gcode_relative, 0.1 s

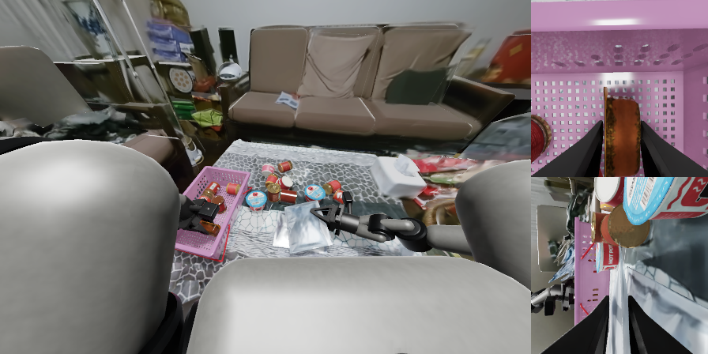R 355 -108 55, 51 82 -25, -1 -28 -96, 16. L 304 255 49, -11 -41 -91, -97 26 0, 32. Base. Camera 67 55 516, 71 1 -70, 0 -100 -2

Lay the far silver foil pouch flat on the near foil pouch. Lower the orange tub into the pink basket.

T1 G91 G1 X-1.1 Y-1.4 Z4.8 A0.9 B-0.6 C0.1 S45.7
T2 G91 G1 X0.3 Y0.2 Z1.0 A0.0 B0.0 C0.0 S55.5
